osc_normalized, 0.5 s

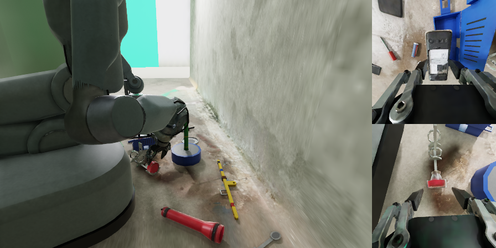R 185 -15 78, -10 42 -90, 97 25 0, 73. L 223 318 75, -1 1 -100, -32 -95 -1, 52. Camera -104 -749 558, 49 79 -36, 85 -52 0

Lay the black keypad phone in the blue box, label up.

[0.000, 0.000, 0.000, 0.000, 0.000, 0.000, -0.47, 0.061, -0.161, 0.016, -0.001, 0.005, 0.161, 0.78]
